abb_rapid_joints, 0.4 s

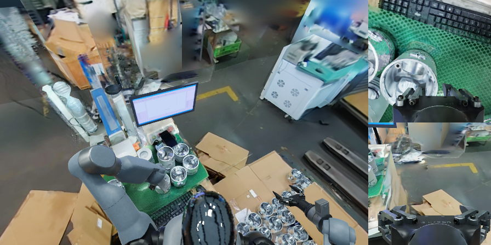R joints -128 51 108 122 50 -35 -51, 299 -451 255, 75 30 -59, 37 -93 -1, 103. L joints 100 58 -43 -130 -29 22 33, 323 257 91, 11 14 -98, -79 62 0, 33. Camera -58 54 1234, 63 4 -78, 6 -100 0
T_ROB_R: MoveAbsJ [-128.4,51.4,107.9,122.3,50.4,-34.5,-50.6], vmax, fine, tool0;
T_ROB_R: g_MoveTo 103.2;
T_ROB_L: MoveAbsJ [99.8,57.7,-43.2,-130.0,-28.8,22.3,33.1], vmax, fine, tool0;
T_ROB_L: g_MoveTo 32.6;

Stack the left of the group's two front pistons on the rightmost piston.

T_ROB_L: MoveAbsJ [101.9,58.0,-43.1,-129.3,-28.6,22.8,32.0], vmax, fine, tool0;
T_ROB_L: g_MoveTo 33.6;
